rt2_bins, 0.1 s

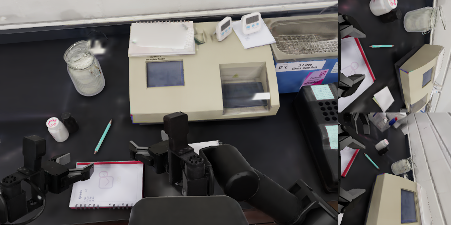R 370 92 166, 68 57 -46, 49 -82 -29, 88. L 339 283 88, 67 -46 -58, -42 -88 22, 84. Camera 5 7 859, 54 3 -84, 2 -100 -3

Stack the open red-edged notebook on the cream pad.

0 119 132 122 130 127 131 44 122 129 127 123 125 126 39
